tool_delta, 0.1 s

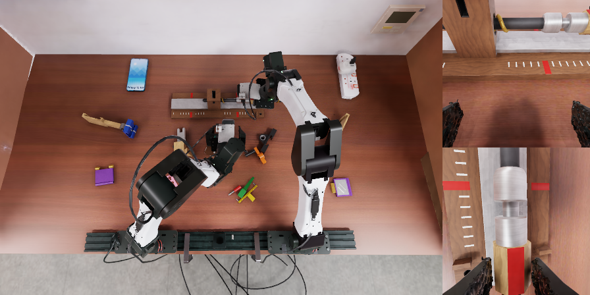R 132 835 469, -25 93 27, 1 -28 96, 29. L 22 863 358, 7 43 90, 100 -4 -6, 88. Camera 903, 0 95 31, 100 0 0

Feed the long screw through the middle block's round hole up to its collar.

R511500508501507499471 L500500500500500500500
